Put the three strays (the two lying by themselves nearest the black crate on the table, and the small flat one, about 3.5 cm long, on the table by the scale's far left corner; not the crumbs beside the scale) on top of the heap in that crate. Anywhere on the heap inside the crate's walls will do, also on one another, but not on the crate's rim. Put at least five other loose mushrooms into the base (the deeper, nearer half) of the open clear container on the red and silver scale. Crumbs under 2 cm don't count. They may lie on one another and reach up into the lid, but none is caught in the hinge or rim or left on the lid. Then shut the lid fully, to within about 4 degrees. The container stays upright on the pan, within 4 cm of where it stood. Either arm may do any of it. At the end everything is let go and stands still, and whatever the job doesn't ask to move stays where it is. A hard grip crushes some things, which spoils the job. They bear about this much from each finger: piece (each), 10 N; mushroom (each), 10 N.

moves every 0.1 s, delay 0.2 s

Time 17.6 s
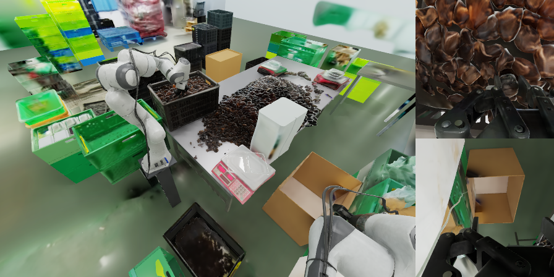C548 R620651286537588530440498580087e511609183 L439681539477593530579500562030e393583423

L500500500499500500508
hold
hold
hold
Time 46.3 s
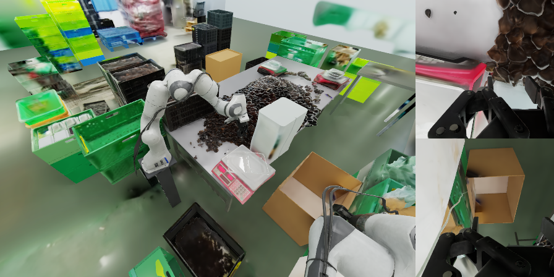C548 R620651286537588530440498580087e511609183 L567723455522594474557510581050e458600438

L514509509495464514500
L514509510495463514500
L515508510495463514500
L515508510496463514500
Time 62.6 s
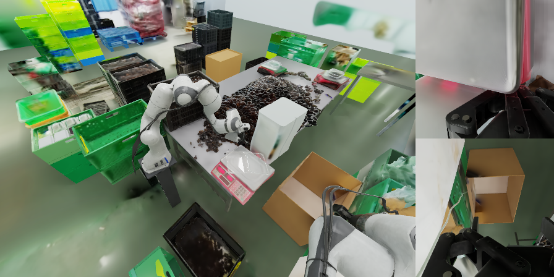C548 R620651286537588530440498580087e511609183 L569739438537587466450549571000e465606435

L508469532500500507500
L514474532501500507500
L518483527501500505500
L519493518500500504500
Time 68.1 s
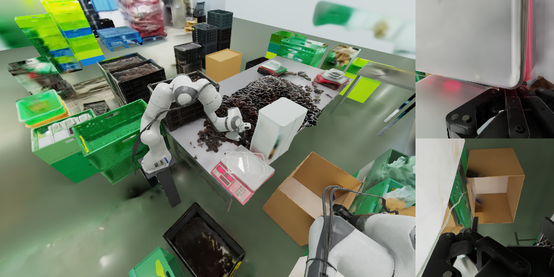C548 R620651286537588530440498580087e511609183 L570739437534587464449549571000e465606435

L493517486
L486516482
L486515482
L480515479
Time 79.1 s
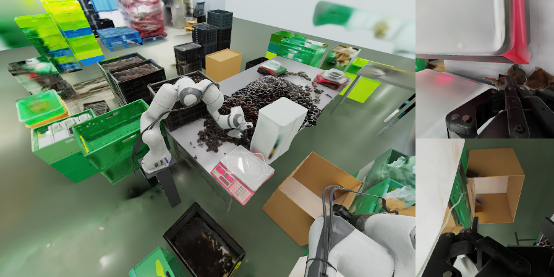C548 R620651286537588530440498580087e511609183 L573742441530585456450553568000e469612442

L497481519502497501500
L496482515
L496485513
L495487509
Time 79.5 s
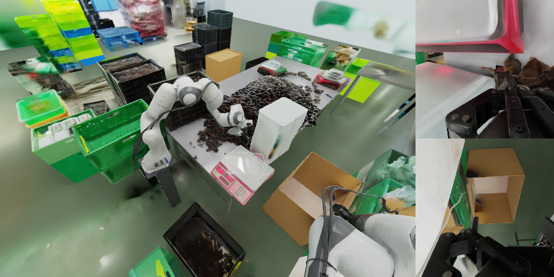C548 R620651286537588530440498580087e511609183 L574739446531585457450553568000e468611442

L494489505
L493490502
L493490501
L493491500
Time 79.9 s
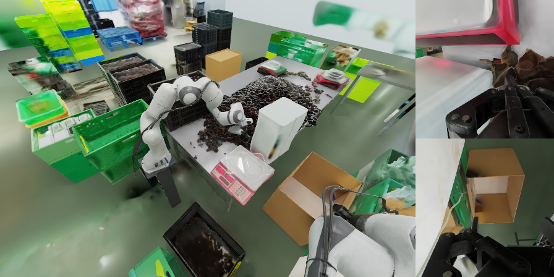C548 R620651286537588530440498580087e511609183 L575738449532585458449553568000e467611443

L493491500
L494493500
L494496499
L494500498
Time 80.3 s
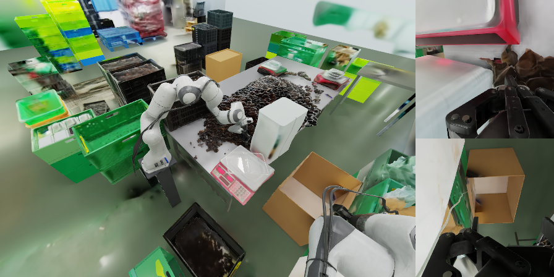C548 R620651286537588530440498580087e511609183 L574736449531585458448552568000e467610442

L495502497
L497502498
hold
hold
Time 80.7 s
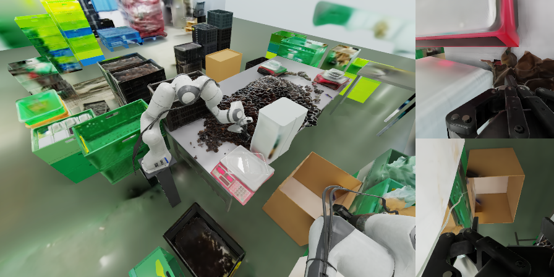C548 R620651286537588530440498580087e511609183 L573735448530586458448552568000e466609442

L502500502
L502500502
L502500501
hold
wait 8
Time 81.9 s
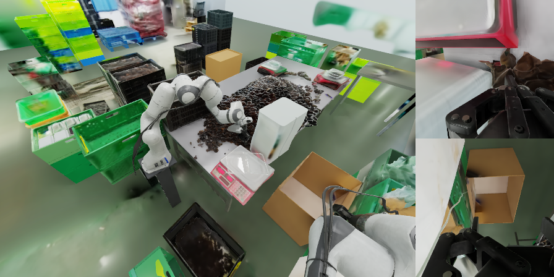C548 R620651286537588530440498580087e511609183 L572735449530586458448551568000e466609442

hold
L501502495500494498500
L501503490499488498500
L500504485498483497500
L497504483497481497500
L496503484497481497500
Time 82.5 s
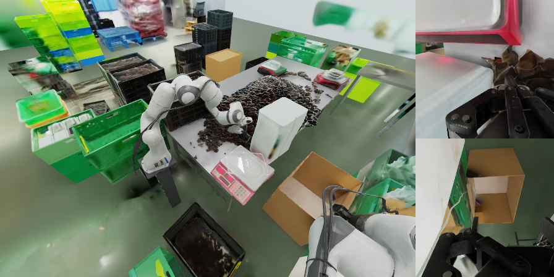C548 R620651286537588530440498580087e511609183 L574736448535585461444552565000e466608441

L496503487497481497500
L498504490496481496500
L500505492496481495500
L504509491495483495500
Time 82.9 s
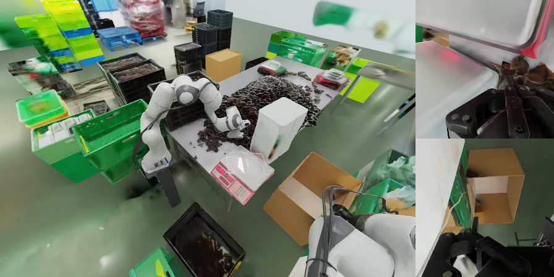C548 R620651286537588530440498580087e511609183 L575738444545583467434556551000e466608439

L508514491495485495500
L510520493497490497500
L513525495498495498500
L514523499499498498500
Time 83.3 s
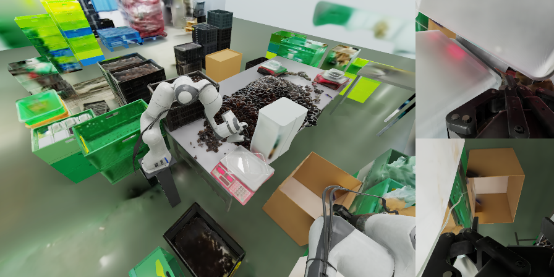C548 R620651286537588530440498580087e511609183 L574739440553580472429560536000e466608439

L515518503
L514514504
L512511503
L510509503
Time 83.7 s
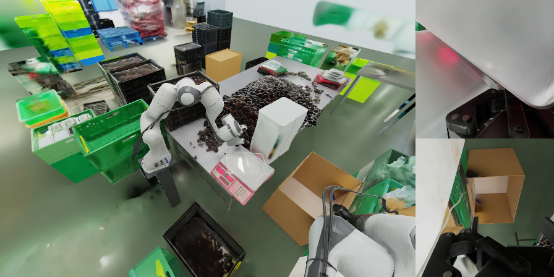C548 R620651286537588530440498580087e511609183 L575744438554580473428560534000e469611439

L508508504
L507507505
L506506505
L506505505
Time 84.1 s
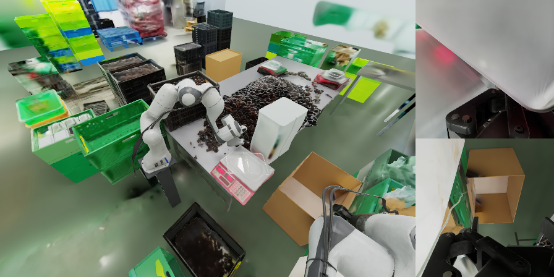C548 R620651286537588530440498580087e511609183 L575746439554580473428560534000e470612440

L505504504
L503504501498502500500
L500504499497504503500
L498504496495506505500
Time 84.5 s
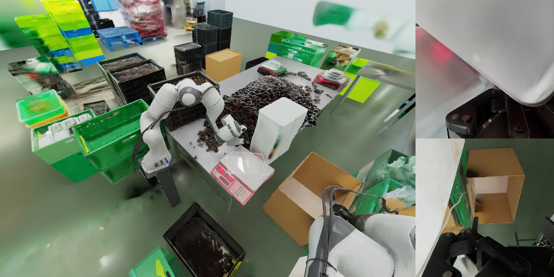C548 R620651286537588530440498580087e511609183 L575746440554580474428560534000e470613440

L495504495493507507500
L492504495495511506500
L491504495497514505500
L490503493499517505500
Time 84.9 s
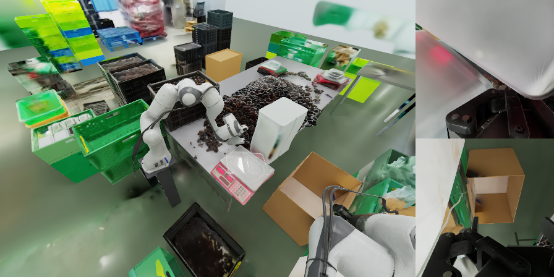C548 R620651286537588530440498580087e511609183 L575746440550581470427558537000e469613441

L489503492500518505500
L491503493499514504500
L493503494498508503500
L496503495498504502500
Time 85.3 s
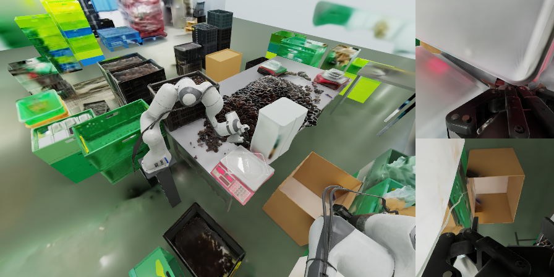C548 R620651286537588530440498580087e511609183 L573746439541583463432555548000e469612441

L497503496498503502500
L497503496498503502500
L497503497497502502500
L497503498498501502500
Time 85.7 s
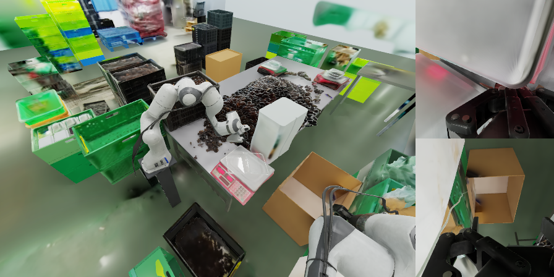C548 R620651286537588530440498580087e511609183 L572747438539584462433554551000e469612441

L498503499
L499502500
L500502500
L500502501
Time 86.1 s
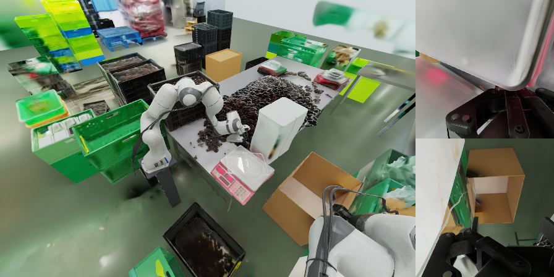C548 R620651286537588530440498580087e511609183 L572747438537584460433554551000e469612440

L500502501
L500502501
L501501501501507499500
L501501500502513498500
L502500500503519497500
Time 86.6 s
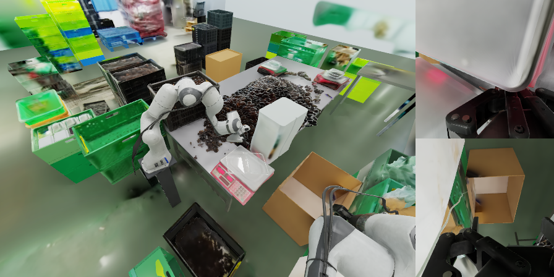C548 R620651286537588530440498580087e511609183 L572747437537584460433554551000e469612440

L504500500504521496500
L505494505504516496500
L505488508503510496500
L505479514502505496500
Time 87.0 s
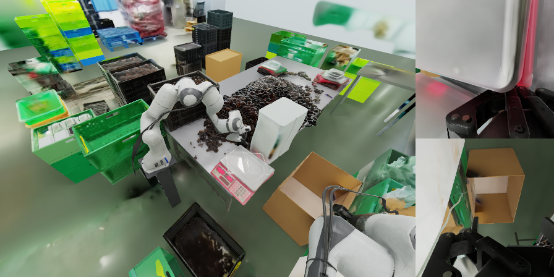C548 R620651286537588530440498580087e511609183 L570747437530585457443552563000e469612441

L503471518502503496500
L504469519502502496500
L505471520502501496500
L505476516501501497500
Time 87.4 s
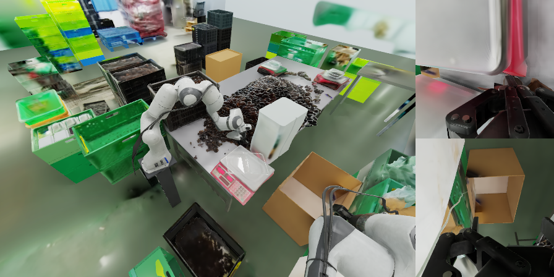C548 R620651286537588530440498580087e511609183 L571744440529586457446551567000e469612441

L505481511
L506484508
L507485507
L508485507
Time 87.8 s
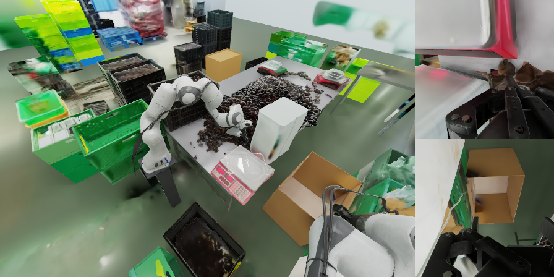C548 R620651286537588530440498580087e511609183 L571740446530586459448550569000e467610442

L509484507499500498500
L508485505
L507487502
L506488500
